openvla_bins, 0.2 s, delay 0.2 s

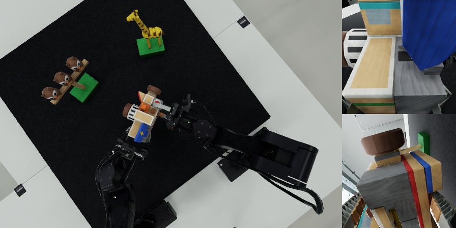R -50 -14 658, -91 -41 9, -4 32 95, 76. L -112 66 658, 38 -85 36, 92 40 -2, 62. Camera 833, 0 -6 -100

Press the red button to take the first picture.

129 128 127 128 127 128 254 128 128 128 128 128 128 116
